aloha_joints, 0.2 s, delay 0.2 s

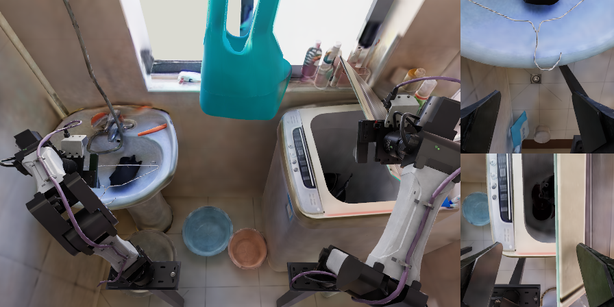R joints -28 66 90 -70 -19 -22, 243 -350 1105, 73 -2 -68, 2 -100 5, 87. L joints 46 91 70 -52 18 43, 245 481 900, 42 0 -91, 0 -100 0, 86. Camera -160 24 1664, 57 -1 -82, 1 -100 1
[0.800, 1.582, 1.226, -0.905, 0.306, 0.745, 0.99, -0.487, 1.151, 1.574, -1.230, -0.332, -0.391, 1.00]

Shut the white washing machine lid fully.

[0.800, 1.582, 1.226, -0.905, 0.306, 0.745, 1.00, -0.232, 1.184, 1.385, -1.251, -0.132, -0.236, 0.99]
